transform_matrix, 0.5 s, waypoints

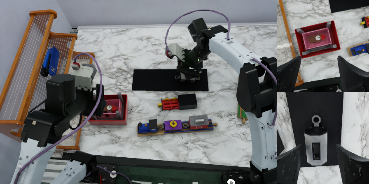R 431 -72 63, 4 48 -88, 100 -1 4, 65. L 201 259 221, 76 -15 -64, -18 -98 1, 70. Camera -128 5 865, 49 14 -86, 8 -99 -12
right matrix: -0.008 0.999 0.041 0.431 0.879 -0.012 0.476 -0.072 0.476 0.040 -0.878 0.063; gripper: 0.065
left matrix: 0.629 -0.185 0.755 0.201 -0.113 -0.983 -0.146 0.259 0.769 0.007 -0.639 0.221; gripper: 0.070

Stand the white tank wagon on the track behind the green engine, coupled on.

right matrix: 0.006 1.000 0.025 0.426 0.881 -0.017 0.473 -0.071 0.473 0.020 -0.881 0.055; gripper: 0.066
left matrix: 0.631 -0.185 0.754 0.201 -0.113 -0.983 -0.146 0.259 0.768 0.007 -0.640 0.221
